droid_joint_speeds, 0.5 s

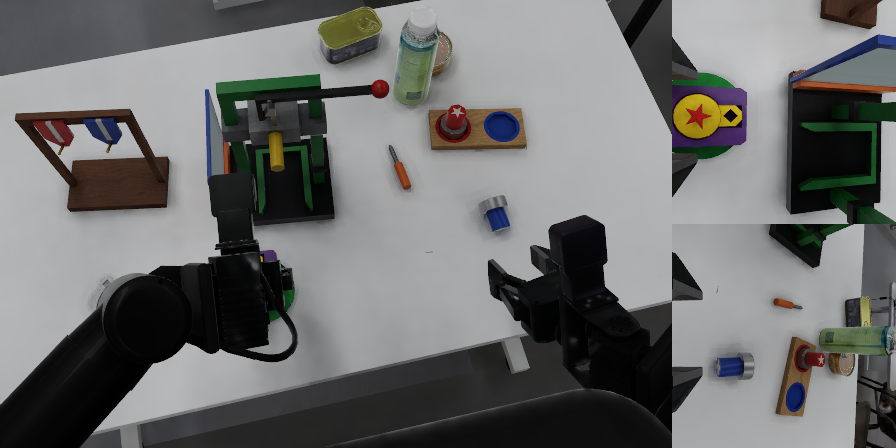R joints 22 -46 15 -125 -50 29 -29, 376 -236 117, 75 13 -65, 17 -98 0, 52. L joints -28 30 -52 -98 98 41 69, 418 93 83, 38 -2 -92, -4 -100 0, 56. Camera 136 32 900, 39 -6 -92, -16 -99 0

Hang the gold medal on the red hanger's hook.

[0.00, 0.00, 0.00, 0.00, 0.00, 0.00, 0.00, 0.51, -0.19, -0.12, 0.03, 0.31, 0.28, 0.19, 0.10, 0.43]
